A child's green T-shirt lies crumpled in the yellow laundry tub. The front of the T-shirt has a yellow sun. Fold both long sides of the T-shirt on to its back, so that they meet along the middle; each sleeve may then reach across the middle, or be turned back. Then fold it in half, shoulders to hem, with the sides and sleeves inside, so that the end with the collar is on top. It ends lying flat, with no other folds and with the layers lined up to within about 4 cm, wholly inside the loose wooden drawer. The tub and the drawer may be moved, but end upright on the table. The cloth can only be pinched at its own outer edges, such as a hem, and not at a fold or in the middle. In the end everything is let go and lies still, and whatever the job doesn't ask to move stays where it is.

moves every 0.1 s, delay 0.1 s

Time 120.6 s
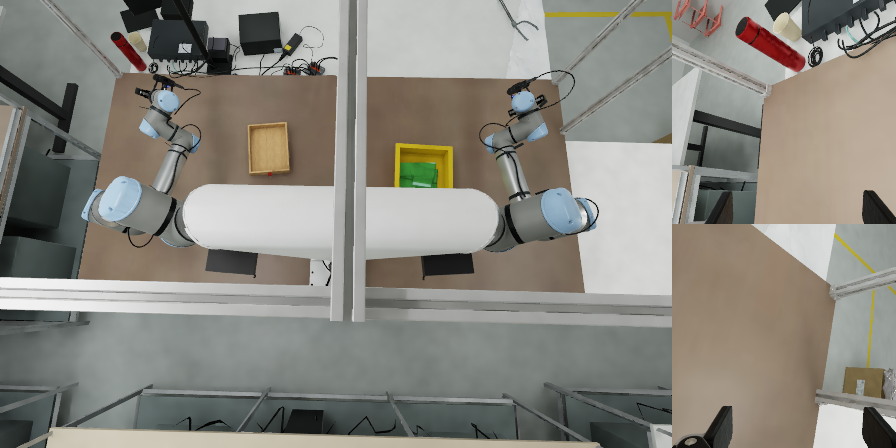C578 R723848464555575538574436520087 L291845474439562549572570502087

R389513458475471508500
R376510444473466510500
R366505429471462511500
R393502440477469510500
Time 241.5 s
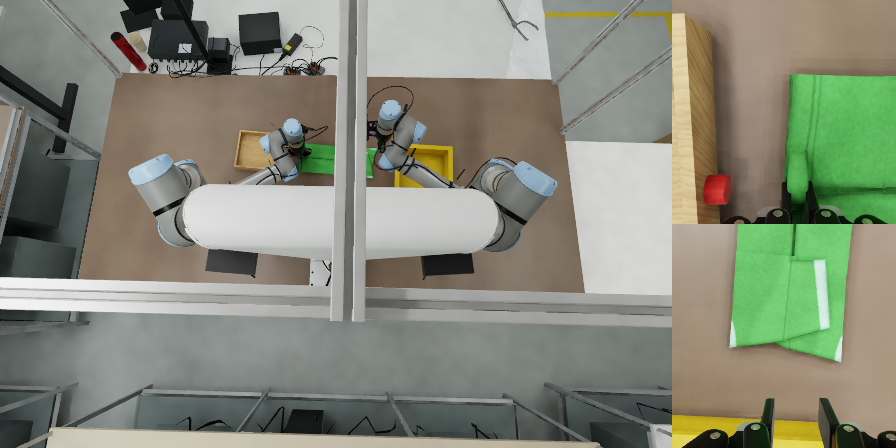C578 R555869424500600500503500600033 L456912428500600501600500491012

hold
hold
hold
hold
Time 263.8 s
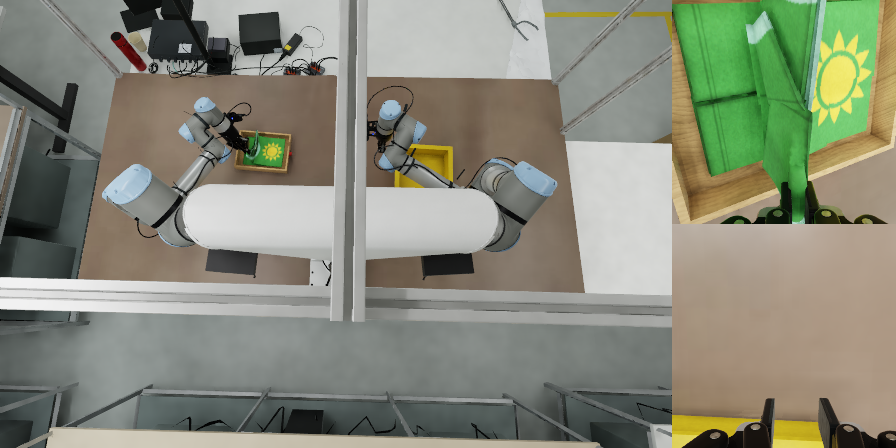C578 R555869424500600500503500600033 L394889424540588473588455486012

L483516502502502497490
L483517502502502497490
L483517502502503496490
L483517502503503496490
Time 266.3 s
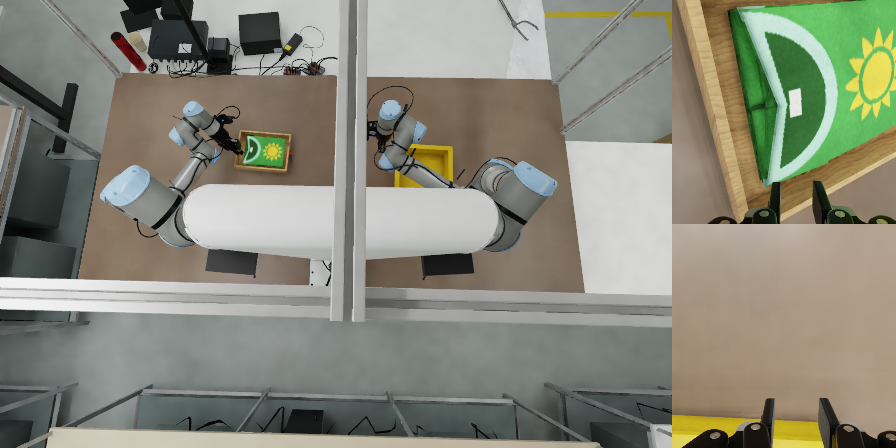C578 R555869424500600500503500600033 L382895426544586475585451481025

L492482505
L492482506
L491480506
L491479507
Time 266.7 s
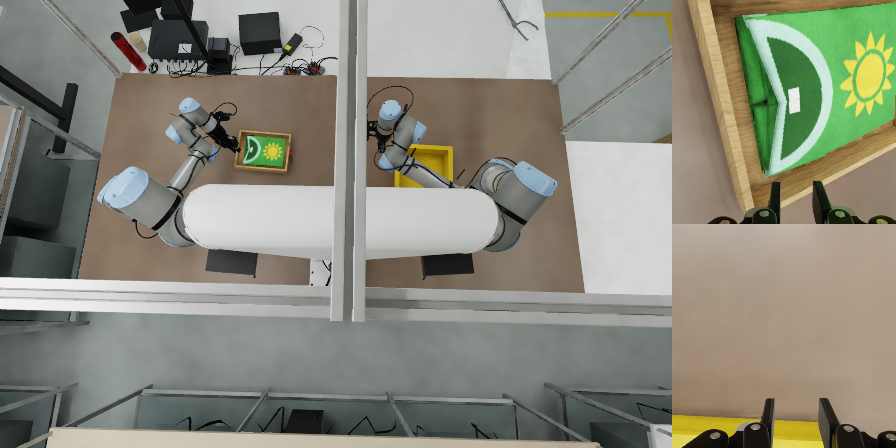C578 R555869424500600500503500600033 L380890427544586475585451481025

L491478507
L490478507
L492482505
L495487503
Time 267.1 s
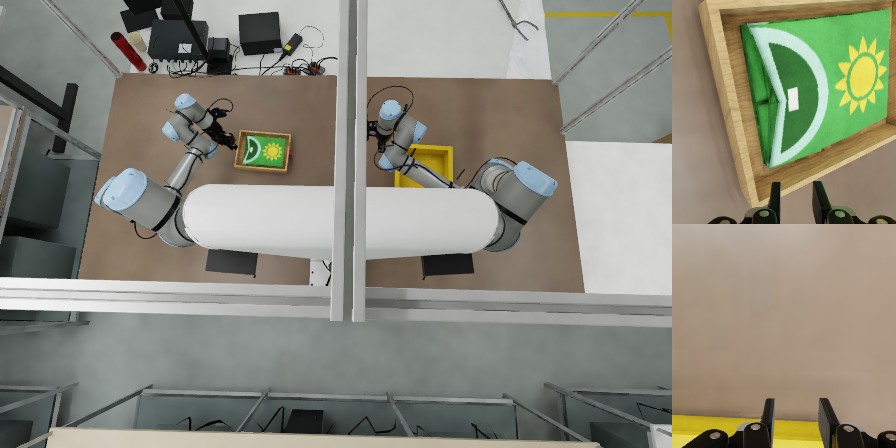C578 R555869424500600500503500600033 L377885429544586475585451481025

L497492502
L499496501
L500498501
hold
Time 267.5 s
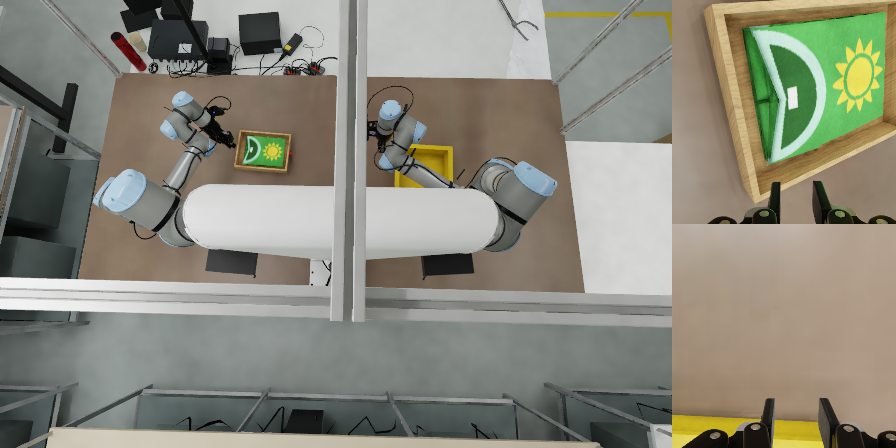C578 R555869424500600500503500600033 L376883429544586475585451481025

hold
hold
hold
hold
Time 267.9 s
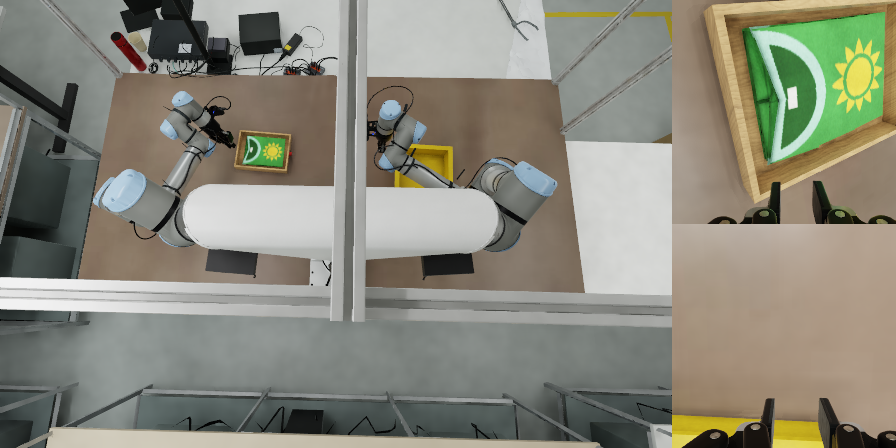C578 R555869424500600500503500600033 L376883430544586475585451480025

hold
hold
hold
hold
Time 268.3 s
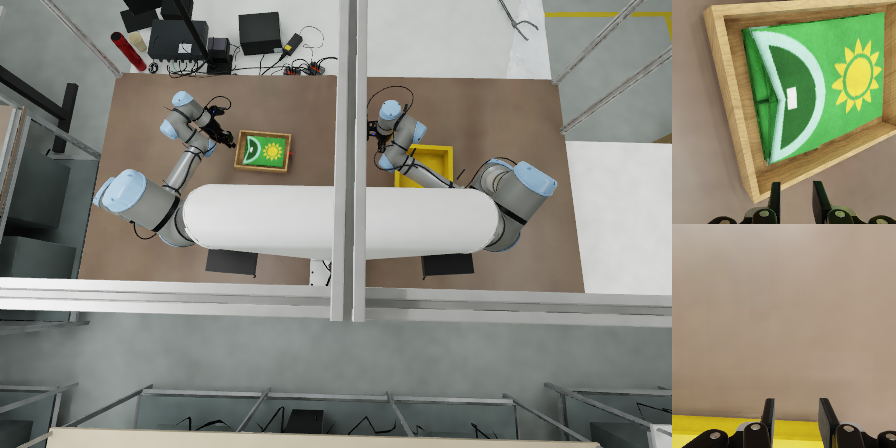C578 R555869424500600500503500600033 L376883430544586475585451480025

hold
hold
hold
hold
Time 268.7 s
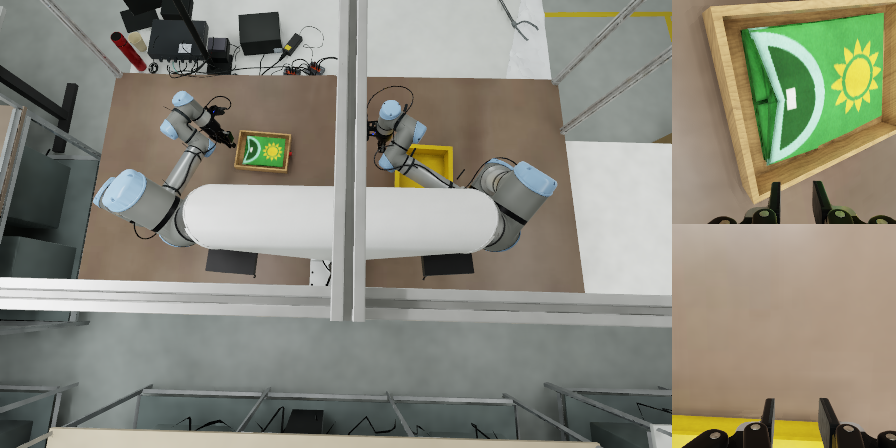C578 R555869424500600500503500600033 L377883430545586475585450480025

done
